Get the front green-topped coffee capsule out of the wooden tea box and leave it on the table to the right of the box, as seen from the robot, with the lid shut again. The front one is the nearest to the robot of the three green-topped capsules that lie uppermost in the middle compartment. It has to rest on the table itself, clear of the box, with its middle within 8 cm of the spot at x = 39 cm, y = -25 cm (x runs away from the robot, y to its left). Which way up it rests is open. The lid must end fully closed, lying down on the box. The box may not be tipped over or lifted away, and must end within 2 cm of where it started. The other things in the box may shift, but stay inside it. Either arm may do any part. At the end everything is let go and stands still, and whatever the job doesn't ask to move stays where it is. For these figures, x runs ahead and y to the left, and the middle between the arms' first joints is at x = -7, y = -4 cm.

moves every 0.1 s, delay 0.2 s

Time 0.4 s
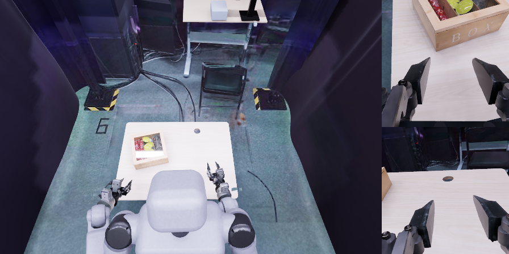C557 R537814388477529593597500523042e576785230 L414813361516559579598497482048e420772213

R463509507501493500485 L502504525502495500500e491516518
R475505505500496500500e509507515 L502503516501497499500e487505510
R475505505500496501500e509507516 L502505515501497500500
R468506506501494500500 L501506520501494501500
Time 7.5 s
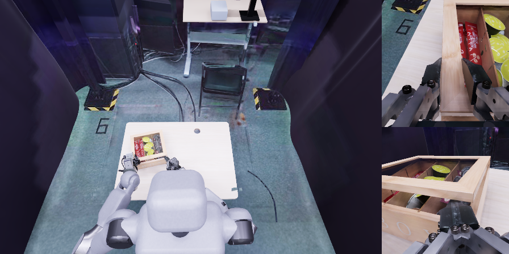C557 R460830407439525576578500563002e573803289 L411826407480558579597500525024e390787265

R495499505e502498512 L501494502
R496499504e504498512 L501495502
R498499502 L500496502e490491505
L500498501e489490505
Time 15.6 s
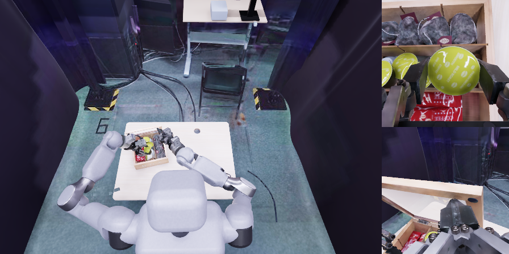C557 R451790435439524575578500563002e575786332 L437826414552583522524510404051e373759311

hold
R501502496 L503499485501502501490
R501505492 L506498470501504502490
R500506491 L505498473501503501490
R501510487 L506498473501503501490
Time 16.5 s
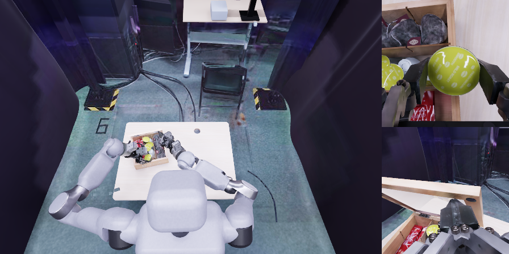C557 R453793430439524576578500563002e578787328 L441825398550584520518513403051e367756301

R503525476 L506500471501504501490
R503526478 L505500476501504501490e495496486
R503528478 L503499482502503502490
R503531478 L503499483501503502490
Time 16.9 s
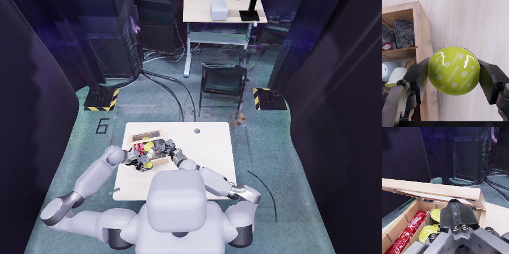C557 R455801421439524576578500563002e582789322 L443825386549585519513514402051e364752294

R503534480 L503499487501504502490
R503535483 L502500490502504502490
R503535484 L502500491501503502490
R502537487e497508483 L502501494501504502490
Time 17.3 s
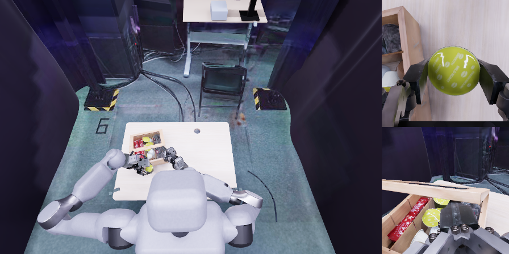C557 R457812414439523576578500563002e584791316 L445825381548586518508517402051e363750291

R502538489e495509484 L503500497501504503490
R502534491 L503499499501503502490
R501527491 L505499499502504502490
R500523489 L504500499502505503490
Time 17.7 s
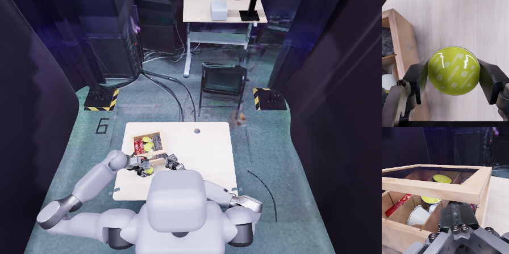C557 R458826410439524576578499563002e584794311 L446825378546587517503518402051e362750291

R501517487 L507499499502506502490
R502512486 L508499500502505502490
R505505483 L508499500502505503490
R508501479 L509499499502505503490
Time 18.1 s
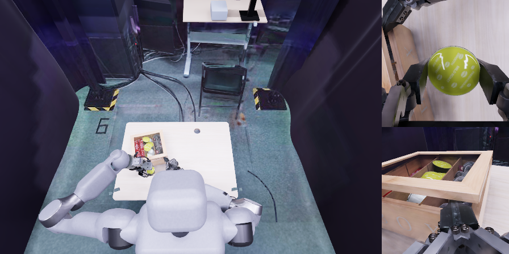C557 R459833406439524576578500563002e585795307 L448825378544588516495520402051e363751293

R518498481 L509499500502504502490
R529497486 L509499500501504502490
R536497489500501500500e527489479 L510499501501504502490
R523497493e516494484 L507499502
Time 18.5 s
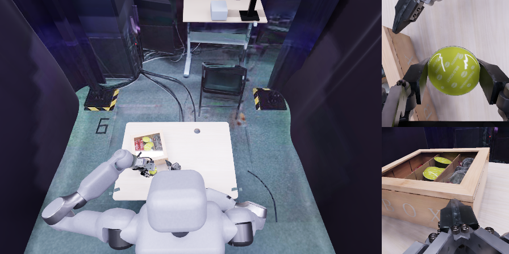C557 R465833400439524576578500563002e590793303 L451825378542590515488522403051e364753296

R522498494 L517500503501502501490
R529496496 L527500505501503502490
R538497498499501499500 L537499505501504501490
R525498498 L523498505
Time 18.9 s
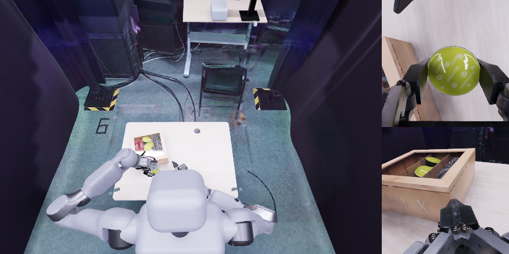C557 R476832398440524576578500562002e599789298 L456826379540591515484523404051e367756300

R523496498e514491488 L521499504501502501490
R529496498500501501500e517487486 L526501507501502502490
R539497500 L536500505501504501490
R524499499 L521500505
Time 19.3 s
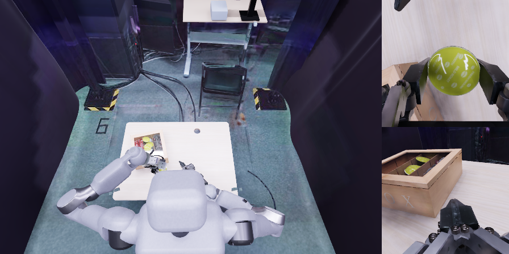C557 R488830398441524577579500561002e607784295 L467825381539591514480523405051e373761308

R524498500 L521501505501502501490
R529496500 L526502507501502502490
R538497502500501499500 L535501505501504502490
R524498500e510489490 L521501505
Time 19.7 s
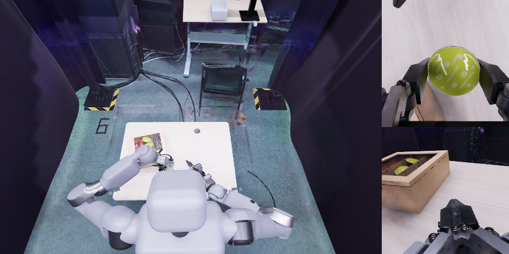C557 R500829399441524577580500560002e614778292 L478826383538591514476524406051e379765317

R523498500e509489490 L521501505501502501490
R529497500500501500500 L526502507501502502490
R539497503 L535502506501503502490
R524499500 L521502505
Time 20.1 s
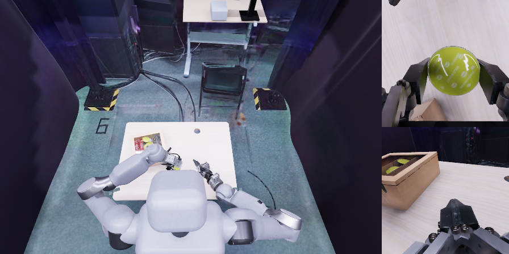C557 R511828400442524578580500559002e619771289 L489826385537592514472525407051e387768325

R525499502 L520503505501502501490
R530498502 L526503507501503502490
R539499504500502499500 L535503506501504502490
R526500502 L521502506
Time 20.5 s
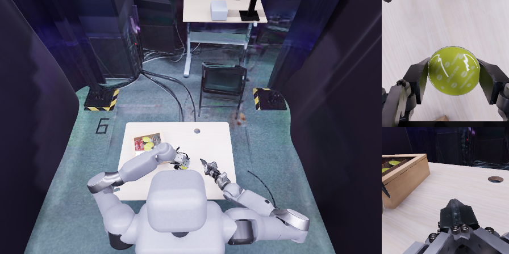C557 R522826401443524578581500559002e624764287 L500827387535593513468525409051e396769333

R524500501 L519504505501501502490
R530498502 L525505507501502502490
R540499504 L535505506501504502490
R526500502 L519504506
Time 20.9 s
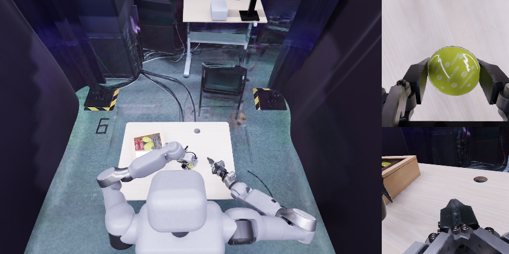C557 R534825403444524579582500558002e628758286 L511828389534593513465526410051e406770339

R526500502499501499500e504490494 L519506506501501501490
R530498502e505488493 L525508507501502502490
R539498504500502499500 L534508506501503502490e532495515
R526500503 L520505506
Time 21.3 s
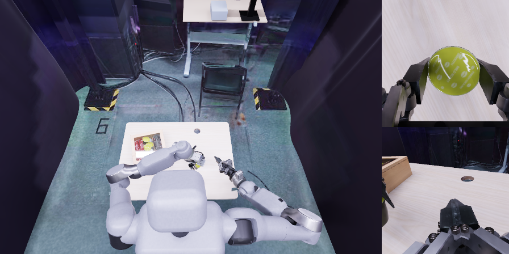C557 R545824404444524580582500557002e631752285 L521830391533594513461526412051e415770344

R524501502 L517509507501502502490
R530498503 L524513507501503502490
R540498505500501499500 L532514506501503502490
R527500503 L518510506
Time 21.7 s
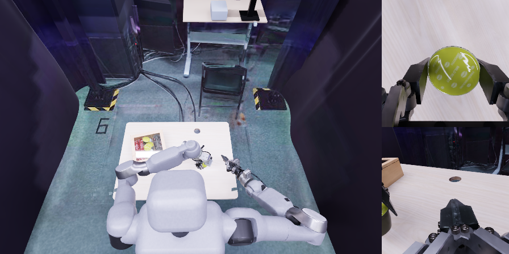C557 R557823406445524580583500556002e633747284 L532834393531594513457526414051e426769349

R524501502 L511514506
R525499502499501500500 L510520506
R529499504 L512521502
R522499502e500499495 L508518501
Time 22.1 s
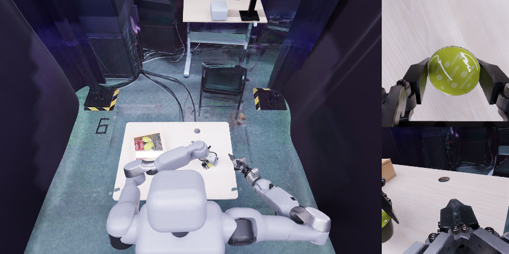C557 R568822408446524581583500555002e634743284 L540838395530594513455526415051e435770350

R518500502e499502494 L506514502
R511501501 L504509501
R503502500 L501508501
R499502499 L500509501
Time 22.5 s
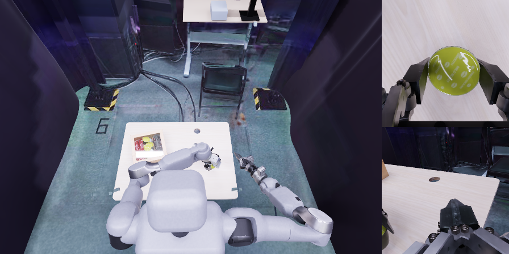C557 R577820410447524581584499555002e634741283 L544845395530594513455526415051e439772349

R499502499 L499510500
R499502499 L500508500
R499502499 L500507501
R500502499 L500506501
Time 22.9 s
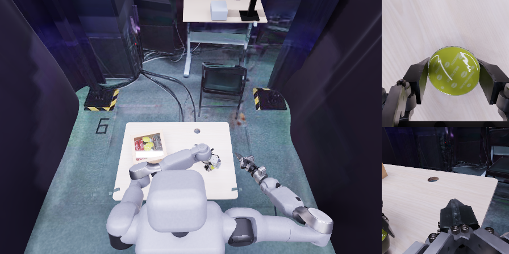C557 R577821410447524581584499555002e634741283 L544848396530594513455526415051e440773348

L500506500
L500506500
L500505500
Re499504496 L500503500
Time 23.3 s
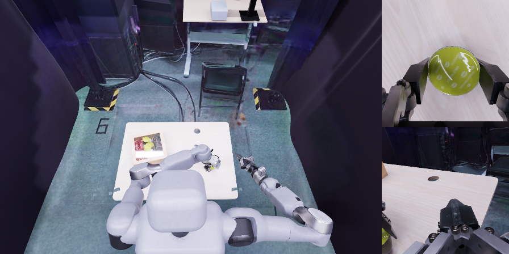C557 R577821410447525581584500555002e634742282 L544850396530594513455526415051e441774348

Re499504496
hold
hold
hold
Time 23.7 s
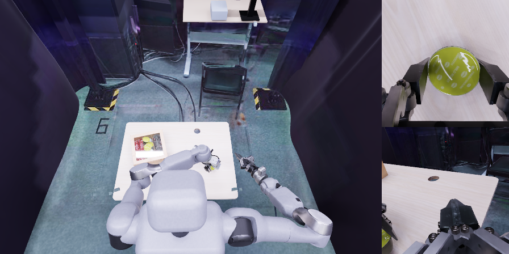C557 R577821410447525581584500555002e634742282 L544851396530594513455526415051e441774347

hold
L499500500500500500520
L499500500500500500520
L500500500500500500516
L500500501501500500506
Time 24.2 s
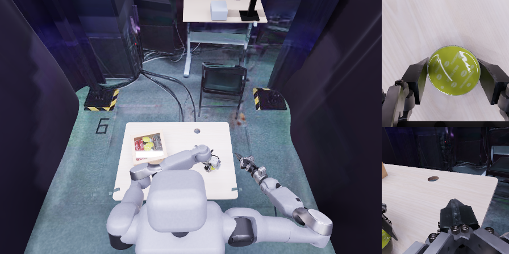C557 R577821410447525581584500555002e634742282 L544851396530594513455526415059e441774347

hold
hold
hold
L496488499500500500508
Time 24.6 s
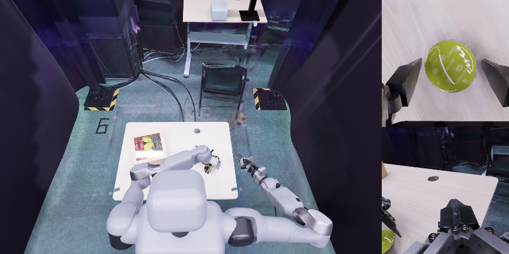C557 R577821410447525581584500555002e634742282 L544851396530594514455527415069e440774347

L493475498500500500508
L492458498500500499506
L491447497
L496464499
L501485500
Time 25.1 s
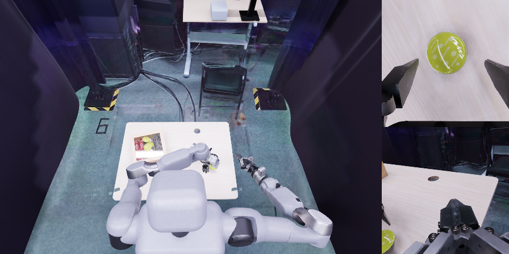C557 R577821410447525581584500555002e634743282 L540840394529595512455525414077e437771349

hold
hold
hold
hold
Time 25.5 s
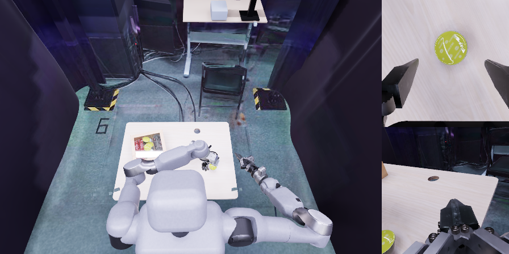C557 R577821410447525581584500555002e634743282 L540834394530594513455527415077e434768351

hold
hold
hold
hold
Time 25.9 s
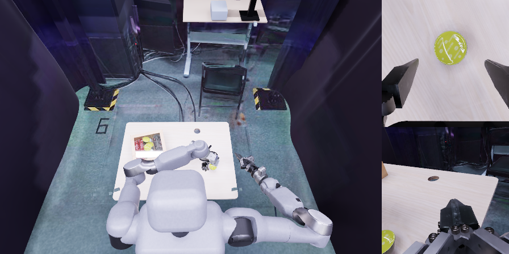C557 R577821410447525581584500555002e634743282 L540834394530594513455526415077e434768351

hold
hold
hold
hold
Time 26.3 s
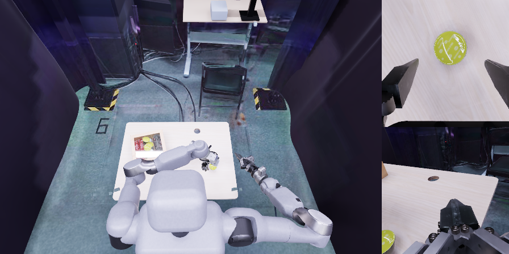C557 R577821410447525581584500555002e634743282 L540834394530594513455526415077e434768351

hold
hold
hold
hold
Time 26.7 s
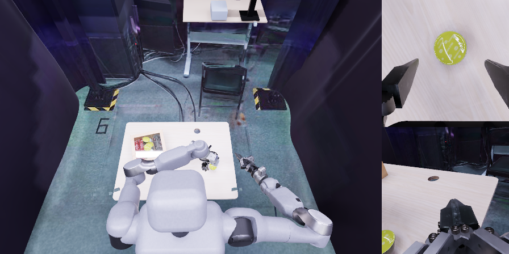C557 R577821410447525581584500555002e634743282 L540834394530594513455526415077e434768351

done
